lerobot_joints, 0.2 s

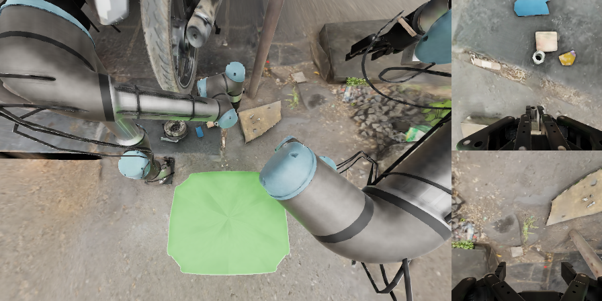R joints 46 -127 108 -93 -71 -42, 373 -468 413, 48 0 -88, -3 100 -2, 88. L joints 24 -75 110 -125 -90 5, 337 -18 75, 0 0 -100, 95 33 0, 13. Camera -110 6 744, 32 1 -95, 3 -100 -1
{"right_j1.pos": 46.0, "right_j2.pos": -126.6, "right_j3.pos": 108.3, "right_j4.pos": -93.4, "right_j5.pos": -70.7, "right_j6.pos": -42.0, "right_grip.pos": 100, "left_j1.pos": 23.9, "left_j2.pos": -75.1, "left_j3.pos": 109.8, "left_j4.pos": -124.9, "left_j5.pos": -90.1, "left_j6.pos": 4.9, "left_grip.pos": 15}

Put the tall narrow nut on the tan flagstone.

{"right_j1.pos": 46.0, "right_j2.pos": -126.6, "right_j3.pos": 108.3, "right_j4.pos": -93.4, "right_j5.pos": -70.7, "right_j6.pos": -42.0, "right_grip.pos": 100, "left_j1.pos": 22.0, "left_j2.pos": -62.6, "left_j3.pos": 91.8, "left_j4.pos": -119.3, "left_j5.pos": -90.1, "left_j6.pos": 3.0, "left_grip.pos": 0}
